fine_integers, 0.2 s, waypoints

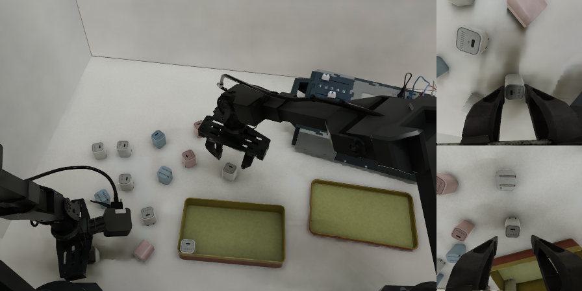R 364 16 71, 0 0 -100, -43 -90 0, 52. L 159 316 34, 0 0 -100, -98 -20 0, 29. Camera -110 44 820, 57 0 -82, 0 -100 0
36399,1591,7110,30642,-6919,41,5204,15937,31602,3404,-24373,19820,15,2915

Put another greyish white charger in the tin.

36450,1554,7113,30681,-6907,62,5146,15937,31217,7234,-24336,19945,116,1462
